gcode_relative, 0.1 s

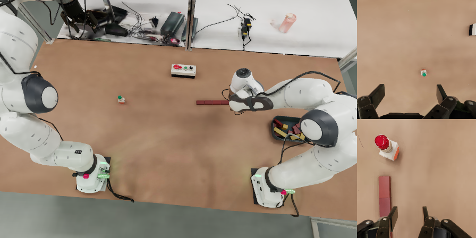R 440 -310 90, -1 -12 -99, -100 -7 2, 47. L 584 515 483, 0 -8 -100, -3 -100 8, 88. Camera -141 14 1178, 39 1 -92, 8 -100 2

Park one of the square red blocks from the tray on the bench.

T1 G91 G1 X-7.6 Y-28.0 Z2.6 A0.5 B0.2 C0.1 S46.8
